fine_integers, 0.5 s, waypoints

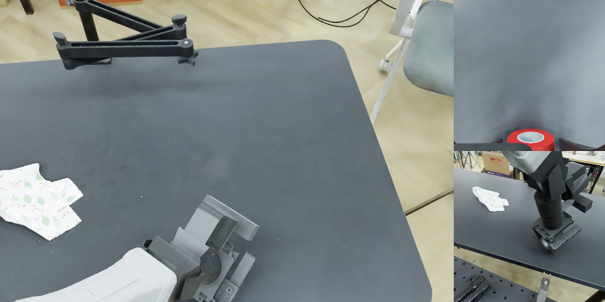R 319 -232 17, 38 -26 -89, -58 -82 -1, 71. Camera 55 -266 804, 57 0 -82, -1 -100 0
31917,-23200,1706,27885,-8923,6803,7101

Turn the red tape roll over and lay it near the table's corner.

30177,-21865,1252,30263,-9743,-1751,7195
